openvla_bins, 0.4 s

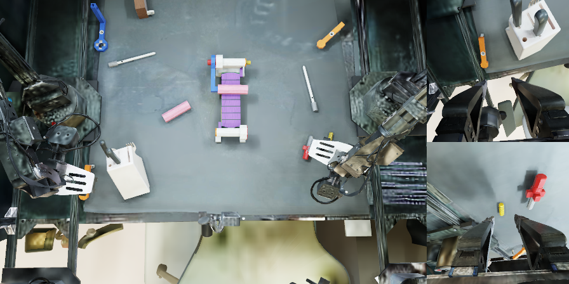R 331 13 993, 12 -15 98, -95 -31 7, 32. L -328 101 857, 4 14 99, 99 14 -6, 39. Camera 1039, -1 -18 -98

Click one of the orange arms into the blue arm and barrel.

128 128 128 128 128 128 134 111 149 153 134 129 130 159
